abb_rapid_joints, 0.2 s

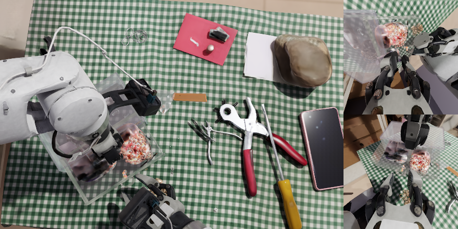R joints -56 -50 -13 -112 -56 38 1, 213 64 73, 55 73 -41, 80 -60 0, 38. L joints 9 -51 11 -105 -5 9 -67, 274 103 116, -26 -18 -95, -74 -59 31, 10. Camera 215 -13 941, 17 1 -99, 7 -100 0
T_ROB_R: MoveAbsJ [-55.5,-50.2,-12.9,-112.5,-56.0,38.0,0.9], vmax, fine, tool0;
T_ROB_R: g_MoveTo 37.5;
T_ROB_L: MoveAbsJ [8.6,-50.7,11.1,-104.9,-4.6,9.1,-67.3], vmax, fine, tool0;
T_ROB_L: g_MoveTo 9.7;

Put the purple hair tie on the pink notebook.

T_ROB_R: MoveAbsJ [-55.7,-50.2,-12.8,-112.7,-56.2,38.0,1.4], vmax, fine, tool0;
T_ROB_R: g_MoveTo 38.8;
T_ROB_L: MoveAbsJ [7.8,-52.5,10.1,-102.5,-4.1,10.5,-66.5], vmax, fine, tool0;
T_ROB_L: g_MoveTo 4.6;
